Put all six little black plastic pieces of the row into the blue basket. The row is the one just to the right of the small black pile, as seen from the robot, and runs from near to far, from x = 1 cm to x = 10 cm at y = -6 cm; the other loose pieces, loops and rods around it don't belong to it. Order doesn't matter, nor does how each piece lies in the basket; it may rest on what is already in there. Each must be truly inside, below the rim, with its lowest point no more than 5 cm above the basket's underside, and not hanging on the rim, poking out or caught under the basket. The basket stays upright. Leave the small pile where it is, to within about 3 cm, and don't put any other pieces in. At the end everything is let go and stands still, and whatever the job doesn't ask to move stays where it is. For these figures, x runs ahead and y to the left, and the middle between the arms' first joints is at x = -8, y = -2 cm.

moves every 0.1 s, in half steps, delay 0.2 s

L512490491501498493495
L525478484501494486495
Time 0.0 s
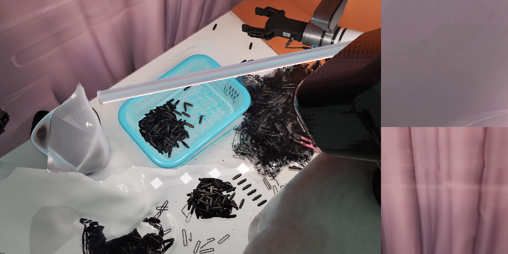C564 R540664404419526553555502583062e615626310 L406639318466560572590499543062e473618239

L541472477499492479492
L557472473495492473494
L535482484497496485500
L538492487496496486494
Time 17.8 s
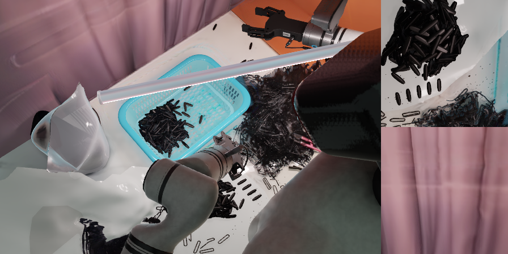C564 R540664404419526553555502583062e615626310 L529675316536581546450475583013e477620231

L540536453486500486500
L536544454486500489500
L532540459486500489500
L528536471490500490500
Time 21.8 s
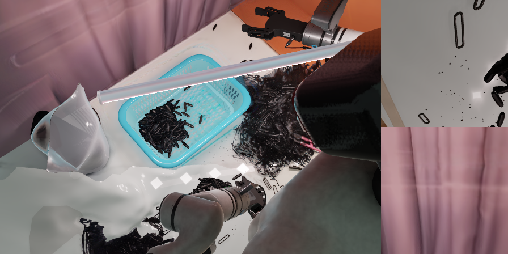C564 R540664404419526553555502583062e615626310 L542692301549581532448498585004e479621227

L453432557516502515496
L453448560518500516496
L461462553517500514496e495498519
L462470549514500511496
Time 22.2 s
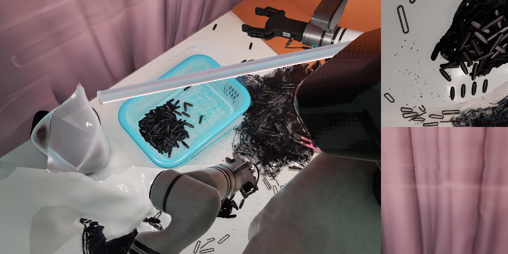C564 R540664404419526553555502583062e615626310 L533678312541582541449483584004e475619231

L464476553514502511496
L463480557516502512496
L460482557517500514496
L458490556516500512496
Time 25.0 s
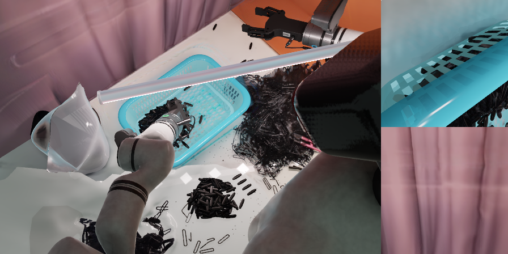C564 R540664404419526553555502583062e615626310 L498694354518573566460444573013e473615250

L506498502
L503498502
hold
hold
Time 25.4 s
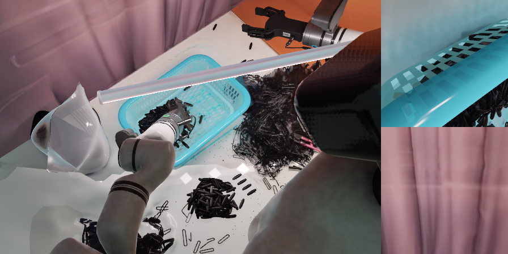C564 R540664404419526553555502583062e615626310 L498694355518572567460444572013e473616250

hold
L507476491
L514452483
L520438465497502500500
L527432450494500498500
L536438434489500494500
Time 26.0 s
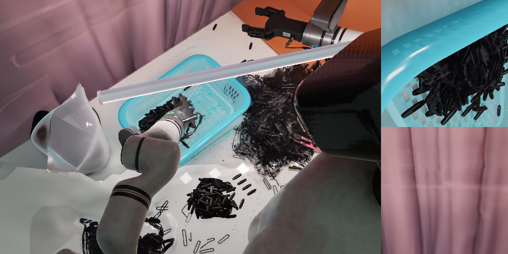C564 R540664404419526553555502583062e615626310 L502686353520572567459444572013e473616247

L544448425485500490500
L542470431483500489500
L538486439485500490500e508508483
L537490440485500490500e512510484
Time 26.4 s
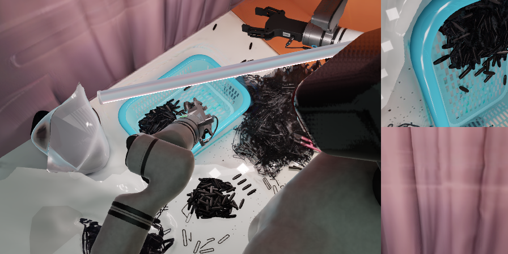C564 R540664404419526553555502583062e615626310 L513673339526576560455454577013e471616240

L528494464491500493500
L528504464489500491500
L537508450484500488500
L547510440483500486500
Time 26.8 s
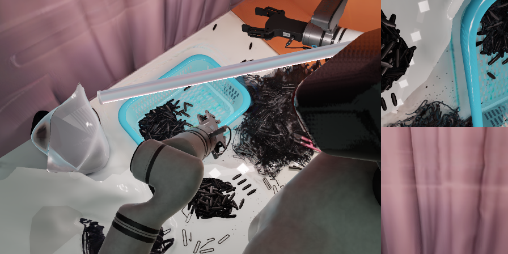C564 R540664404419526553555502583062e615626310 L518671330530578555453462580013e472617238

L528506464489500491500
L528514464489500491500
L534524453486500489500
L545530443483500486500
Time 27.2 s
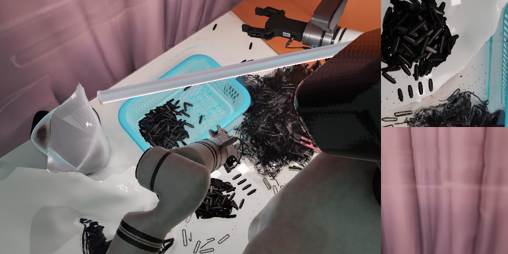C564 R540664404419526553555502583062e615626310 L526673321536581547450475583013e474618235

L526518467489500491500
L525526469489500491500
L530540462487500490500
L536546454487500487500
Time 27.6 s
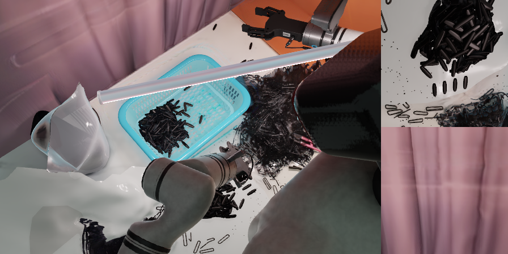C564 R540664404419526553555502583062e615626310 L532678313542582540449485584013e475620233

L520524475493500492500
L512526484494498495500
L512534484495500496500
L515534481495500496500
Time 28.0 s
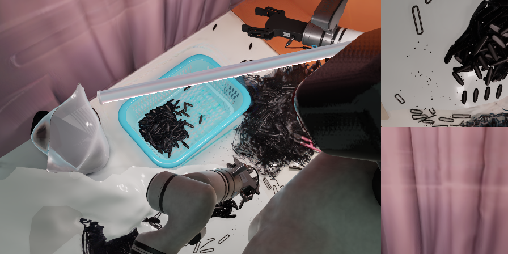C564 R540664404419526553555502583062e615626310 L537685306547581534448495585013e478621229

L513526487495500496500
L509514492
L507512495
L505516494
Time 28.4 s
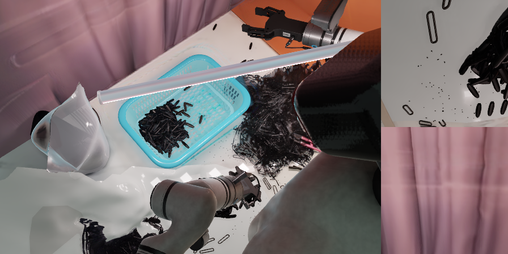C564 R540664404419526553555502583062e615626310 L539691304549581532448498585013e480622228

L503516492498500499500
L504514495
L505514497
L505514497498500499500e492496504
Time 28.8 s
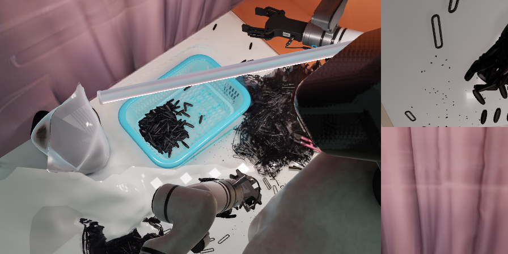C564 R540664404419526553555502583062e615626310 L540694303549581531448499585013e480622227

L504512495e489494504
L497506498
L497502498
hold
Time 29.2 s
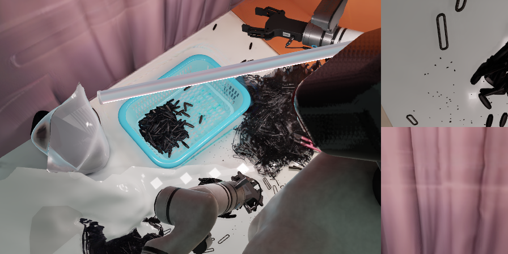C564 R540664404419526553555502583062e615626310 L541696302550581531447500585013e480622228

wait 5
L500508497
L500512497
L501508498
L503506500
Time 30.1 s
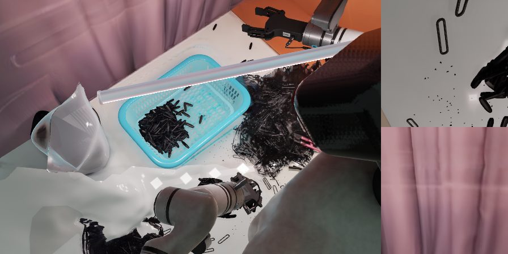C564 R540664404419526553555502583062e615626310 L541697302550581531448500585013e480622228

L502508501
L504508501
L504506501
L503504500500500497487e492496504
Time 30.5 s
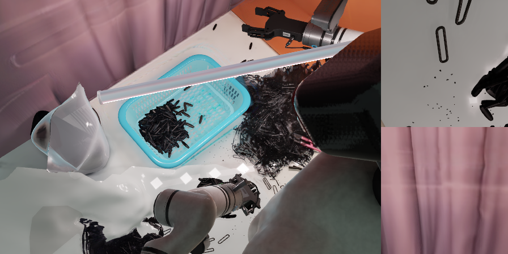C564 R540664404419526553555502583062e615626310 L540699302549581531448500585013e480622228

L501506498498500499487e491496505
L497504500
hold
hold
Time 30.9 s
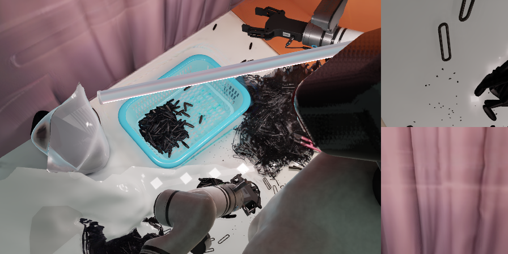C564 R540664404419526553555502583062e615626310 L541699302551581530448501585004e479621228

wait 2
L495478506502500501496
L490452513505500504496
L481428528509500507496
L469418536511500511496
L455420554519502518496
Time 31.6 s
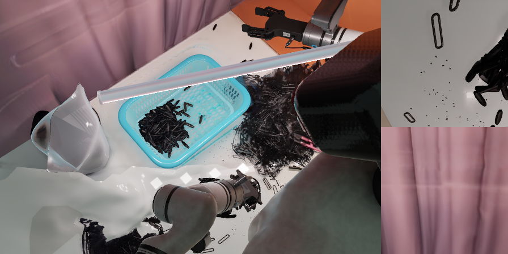C564 R540664404419526553555502583062e615626310 L539691305548581533447497585004e477620230

L446426565524502521496
L449448562522502520496e494496518
L457466555519502518496e500500513
L462472551517500514496
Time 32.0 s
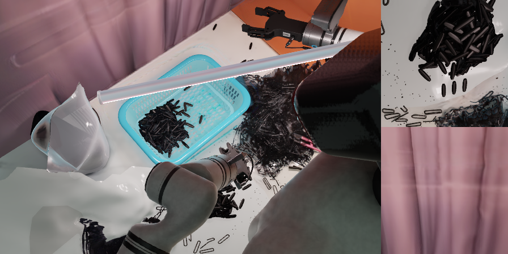C564 R540664404419526553555502583062e615626310 L530677315539581544449479583004e473618233

L477478535514502508496
L473486537513502510496
L463492550516500512496
L455490561519500515496
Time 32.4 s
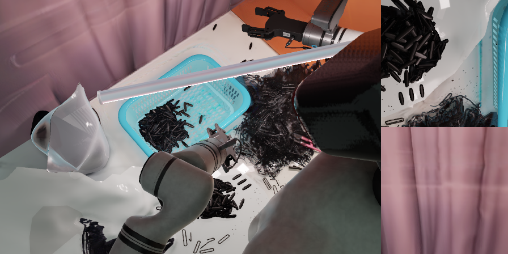C564 R540664404419526553555502583062e615626310 L523673324531579552452466581004e472618235

L472492539513500510496
L473500540511500509496e509506505
L466510550514500511496
L461510556517500511496
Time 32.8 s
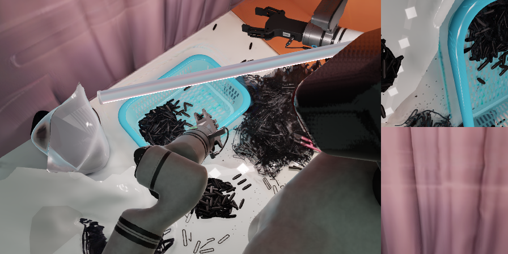C564 R540664404419526553555502583062e615626310 L514672334524576560456453577004e472617237

L479506537511500506496
L480516535509500505496
L475528544511502506496
L467536548509500507496
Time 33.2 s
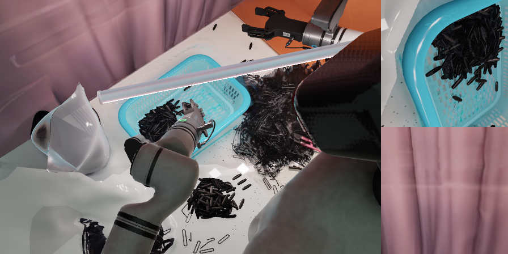C564 R540664404419526553555502583062e615626310 L506676344518572567460443572004e473618238

L485518532508500503496
L494520523
L491530524503502500496
L491530524
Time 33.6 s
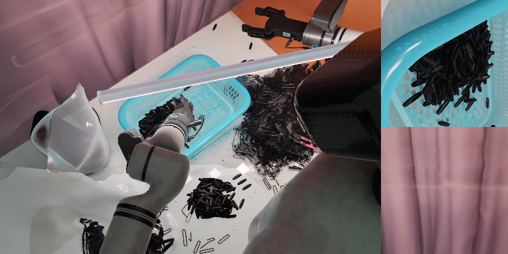C564 R540664404419526553555502583062e615626310 L500682351515569570463438569004e474618242

L497520523503500500496
L499518517
L504516511
L504512508
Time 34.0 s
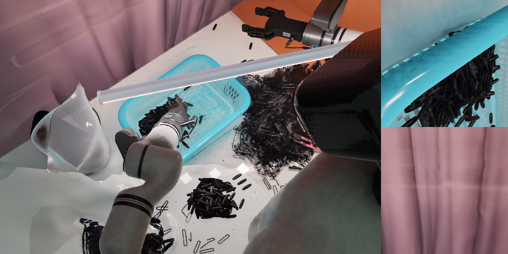C564 R540664404419526553555502583062e615626310 L497688354514569571464437569004e474618245

L504510508
L504508508
L504508508
L505506507e493492512
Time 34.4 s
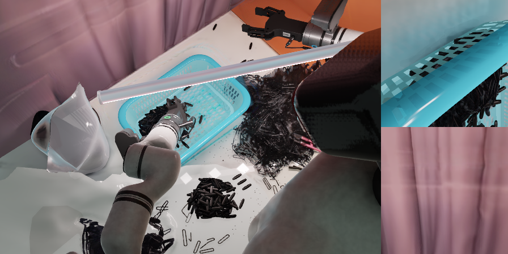C564 R540664404419526553555502583062e615626310 L496692355514569571464437569004e474617247

L506504505501502498514e493492509
L501502506503502500509
L502500501501500498506
L504498501
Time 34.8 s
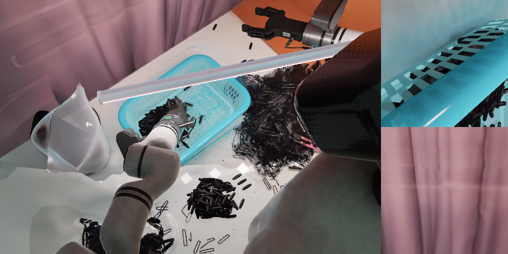C564 R540664404419526553555502583062e615626310 L497693356515569571464437569013e474616249

L504498501
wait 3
L509474492
L515450484
L519438466497498500500
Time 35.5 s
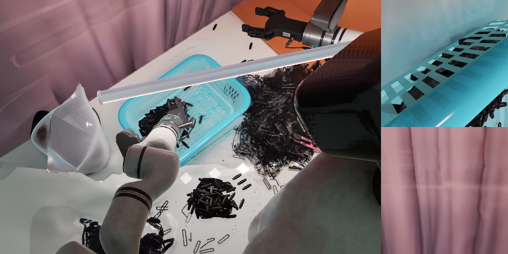C564 R540664404419526553555502583062e615626310 L499691356516568571464437568013e474617247

L526434451494498498500
L538440436486500492500
L544448425481500488500
L544468431481500485500
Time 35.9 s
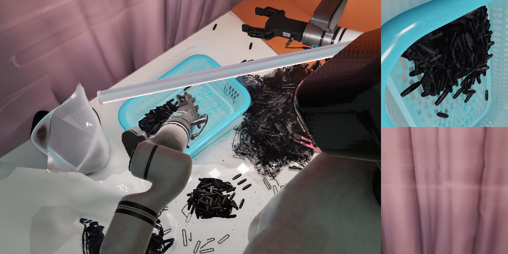C564 R540664404419526553555502583062e615626310 L505678349518570570462440570013e473618241

L540486440483498486500e506506487
L539492441481498488500e511508489
L527494465489500491500
L527502465489500489500
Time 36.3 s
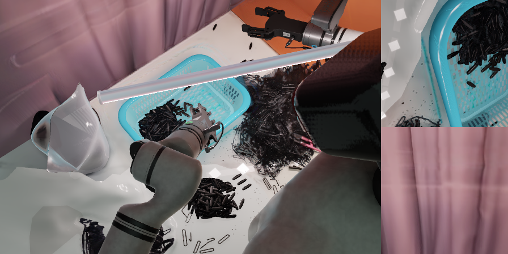C564 R540664404419526553555502583062e615626310 L514672335524576560456453577013e472617238

L536508452484498485500
L542510444480500484500
L541520445481500485500
L541526448481500485500
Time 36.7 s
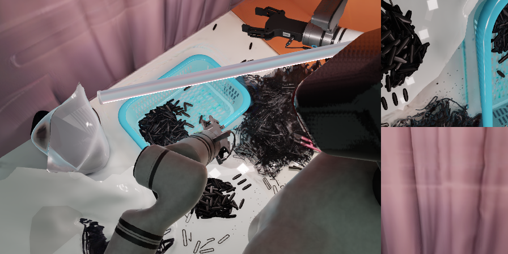C564 R540664404419526553555502583062e615626310 L521672327532579552452466581013e473618236

L542530447480500484500
L540536453482500484500
L536546454484500485500
L534544460486498486500
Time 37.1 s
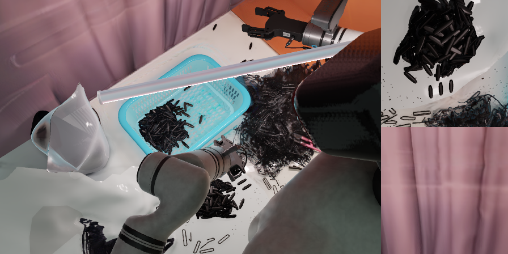C564 R540664404419526553555502583062e615626310 L529678316541582541450482585013e474619234

L526542470489498489500
L520538480493500492500
L514532486494498495500
L514524488494498495500
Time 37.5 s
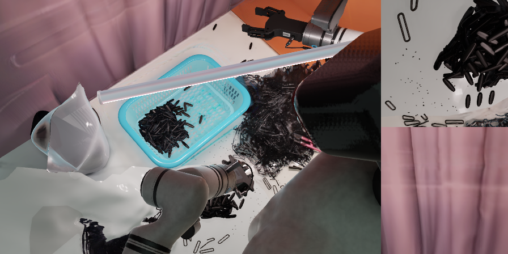C564 R540664404419526553555502583062e615626310 L535687308547582533449495586013e477621231

L509514495
L507512498
L505514497
L505516497
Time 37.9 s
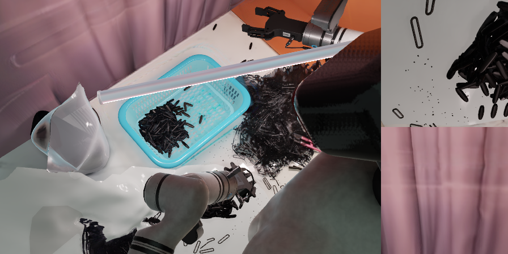C564 R540664404419526553555502583062e615626310 L537692306549581531448499585013e479621230

L504514498500500497500
L504512498e492496504
L505512497e492496504
L498512499
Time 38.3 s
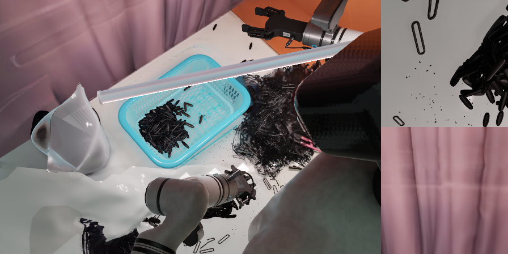C564 R540664404419526553555502583062e615626310 L538695305550581531448500586013e479622230

L498506499
hold
hold
hold
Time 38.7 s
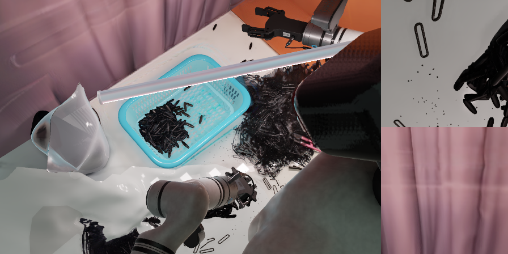C564 R540664404419526553555502583062e615626310 L538696305550581531448500586013e479621230

hold
L498506499
L498510499
L498512499
L503510500
L504508501
L504506501e494498508
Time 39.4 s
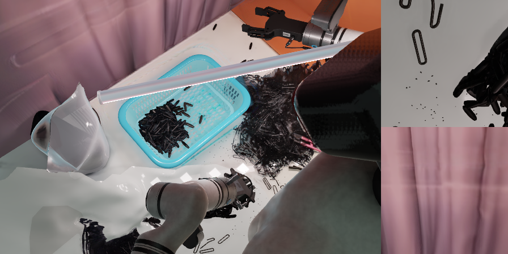C564 R540664404419526553555502583062e615626310 L537698305550581531448499585013e478621230

L503504500498500499487e491496508
L497506498497500500487
L497504500500500500496
hold
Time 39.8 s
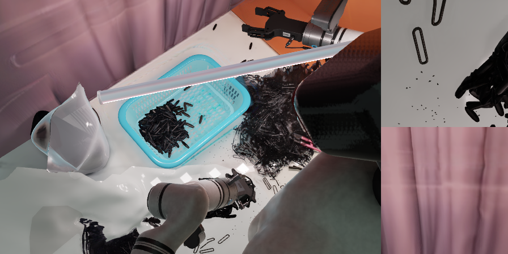C564 R540664404419526553555502583062e615626310 L538699305551581531448500585004e478621231

hold
L497502498
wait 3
L496478505
L493454509502500504497
L485428529509502507497
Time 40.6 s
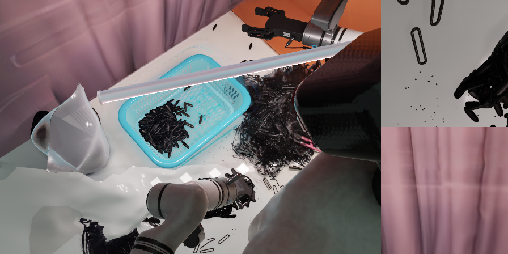C564 R540664404419526553555502583062e615626310 L538699305551581531448500585004e477621231

L474418536514502511497
L459418552520502516496
L452422561522502520496
L453442562522500520496e495496519
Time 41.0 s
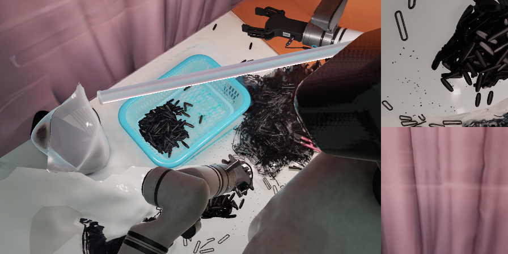C564 R540664404419526553555502583062e615626310 L532683312544581538448489585004e474618233

L461462556522502517496e503502512
L466468552519502515496
L483478535512502507496
L480484538514502508496
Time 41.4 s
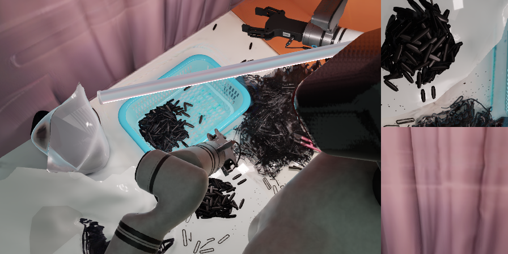C564 R540664404419526553555502583062e615626310 L523675322534581548451472582004e472617236

L466488550517500514496
L457486561520500516496
L462496561520502513496
L465506561520502513496e515510504
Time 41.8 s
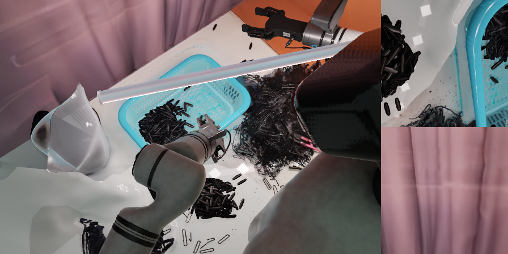C564 R540664404419526553555502583062e615626310 L516672331526578556454459579004e471617237

L464508558519500512496e518512506
L483502538511498506496
L484512536509500505496
L480528545511502506496
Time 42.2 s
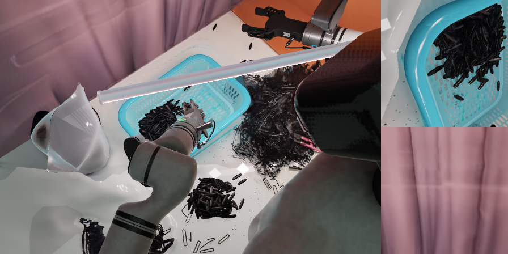C564 R540664404419526553555502583062e615626310 L506675343518573566460444573004e473618239

L473534550512502507496
L491512534509502502496
L499514524
L496526525506500499496
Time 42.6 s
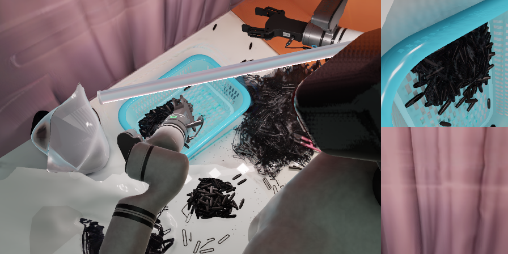C564 R540664404419526553555502583062e615626310 L500681350515570570463438570004e474618241

L494528523
L503518522
L502512520
L506510515
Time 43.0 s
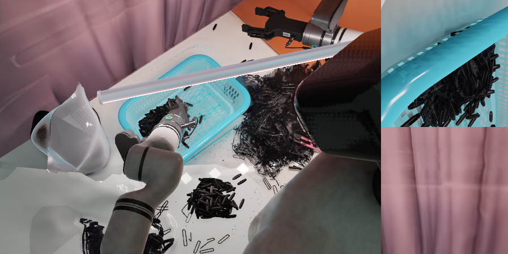C564 R540664404419526553555502583062e615626310 L497688353514569571463437569004e475618243

L506508512
L509506512
L509506512
L509506512e492490517
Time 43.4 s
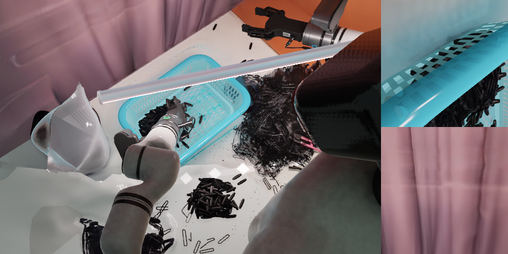C564 R540664404419526553555502583062e615626310 L496691355514569571463437569004e474618246

L508502509e490490515
L502496507502502501514
L503500505500502500509
L506500505501502498506
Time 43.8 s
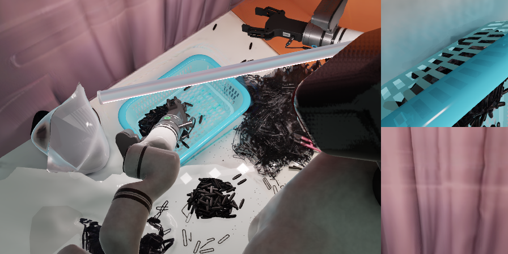C564 R540664404419526553555502583062e615626310 L496693356514569571463437569006e473616248

L506496505
L506494505
L505494504
L505496504
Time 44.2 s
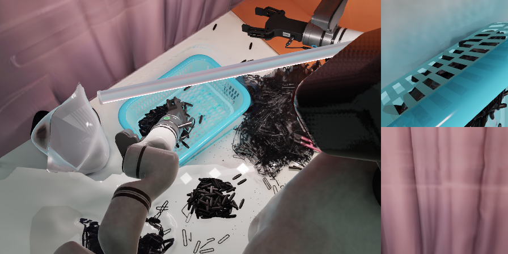C564 R540664404419526553555502583062e615626310 L496693356515569571464437569013e473616249

L505496504
L505496504
L503496502
L503498502
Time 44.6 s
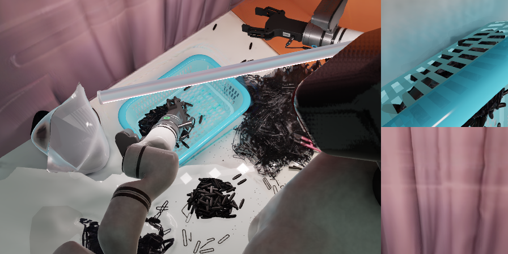C564 R540664404419526553555502583062e615626310 L497693356515569571464437569013e473616249

hold
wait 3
L509476492
L514454483
L517442465497498500500
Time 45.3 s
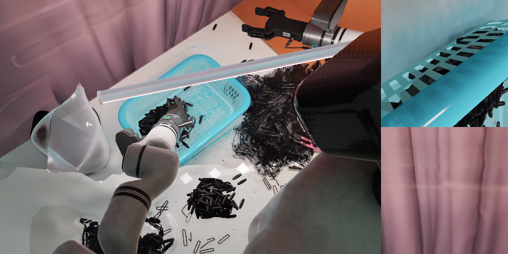C564 R540664404419526553555502583062e615626310 L499690356516568571463437568013e473616247

L521440450492498497500
L529452447489498494500
L525468446486498492500
L526474447486500492500
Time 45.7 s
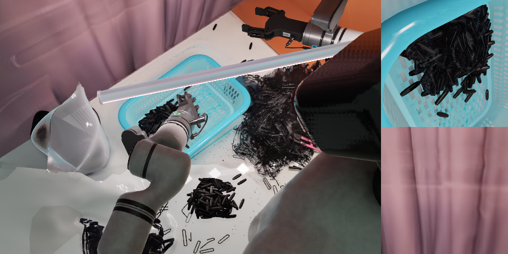C564 R540664404419526553555502583062e615626310 L505679350518569570462440570013e472617242

L531482445483498489500
L536490442481498485500
L536494444481500485500
L533502445481498485500e510508487
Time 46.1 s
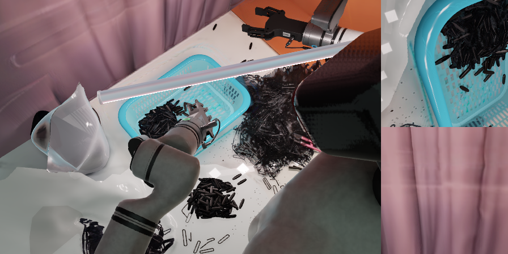C564 R540664404419526553555502583062e615626310 L512673339524575562457451576013e471616239

L537510443480498484500e516512487
L538512449481500485500
L536516454482500484500
L537526450481498482500
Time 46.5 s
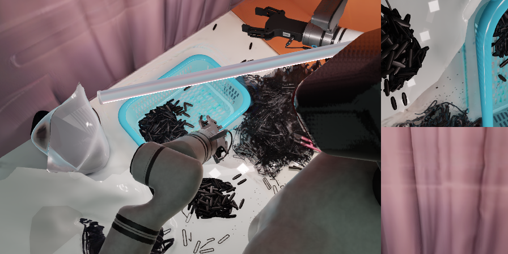C564 R540664404419526553555502583062e615626310 L521674326533580550452469582013e472617237

L533528452481498485500
L533536455483500486500
L533544455483500486500
L531542461486498486500
